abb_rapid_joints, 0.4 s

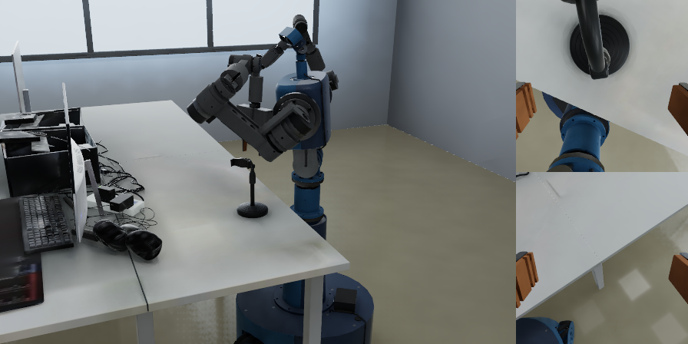R joints -105 6 115 -81 112 23, 326 -490 380, 71 1 -70, -1 -100 -3, 68. L joints -54 65 -111 45 -97 32, 171 204 234, 4 6 -100, 88 -47 1, 68. Base. Head 24 41. Camera -263 1974 818, 21 -91 -34, -97 -23 0
T_ROB_R: MoveAbsJ [-105.4,5.8,115.2,-81.0,112.0,23.0], vmax, fine, tool0;
T_ROB_R: g_MoveTo 68.0;
T_ROB_L: MoveAbsJ [-53.7,64.7,-110.8,44.6,-96.6,31.5], vmax, fine, tool0;
T_ROB_L: g_MoveTo 67.9;
Set_base [0.0,0.0,0.0];
Set_head [24.0,40.9];

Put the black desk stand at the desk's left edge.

T_ROB_L: MoveAbsJ [-51.0,63.8,-114.6,47.2,-94.4,32.8], vmax, fine, tool0;
T_ROB_L: g_MoveTo 67.3;
Set_base [-0.2,0.1,0.0];
Set_head [23.9,40.9];
